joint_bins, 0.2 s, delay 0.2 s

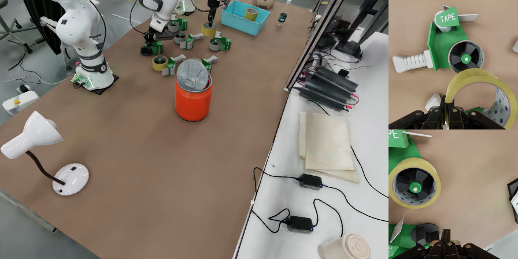R joints 21 -13 27 -152 25 117 58, 160 -250 150, -43 -5 -90, -41 -88 25, 0. L joints 11 10 -56 -132 12 137 -63, 367 165 148, 0 -1 -100, 18 -98 1, 8. Camera 850 -1141 863, -22 54 -81, 89 45 6

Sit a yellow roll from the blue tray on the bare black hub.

133 129 130 124 137 131 119 0 115 135 130 134 134 126 109 1
